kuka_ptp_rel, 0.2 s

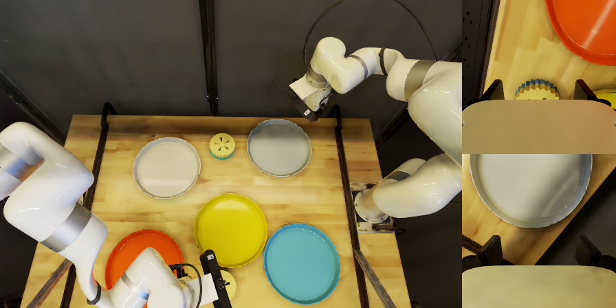R joints -52 -13 -40 1 53 -87, 301 -296 171, 0 1 -100, 82 58 0, 88. L joints -33 22 -70 6 46 -58, -295 72 96, 3 -7 -100, 94 34 1, 88. Camera -291 -29 1057, 43 -1 -90, 1 -100 1

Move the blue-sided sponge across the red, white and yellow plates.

R: GRIP(88.8)
L: PTP_REL {A1 -2.79, A2 -5.50, A3 5.25, A4 -2.92, A5 1.32, A6 -0.86}
L: GRIP(88.7)
